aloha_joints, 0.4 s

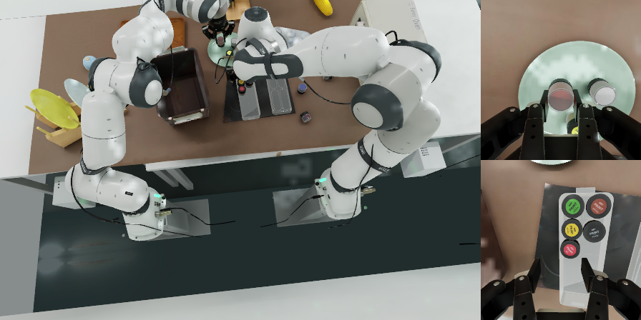R joints 22 2 17 -128 9 135 31, 408 -44 91, -2 17 -99, 4 -99 -17, 56. L joints -25 45 -16 -68 12 114 -43, 651 20 56, 2 -3 -100, 11 -99 3, 33. Camera -209 7 1086, 28 -2 -96, -10 -99 -1
[-0.438, 0.777, -0.274, -1.189, 0.201, 1.992, -0.755, 0.38, 0.377, 0.040, 0.295, -2.238, 0.159, 2.355, 0.546, 0.64]

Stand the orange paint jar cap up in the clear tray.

[-0.300, 0.503, -0.356, -1.555, -0.052, 2.205, -0.848, 0.00, 0.351, -0.119, 0.219, -2.367, 0.730, 2.382, 0.016, 0.65]
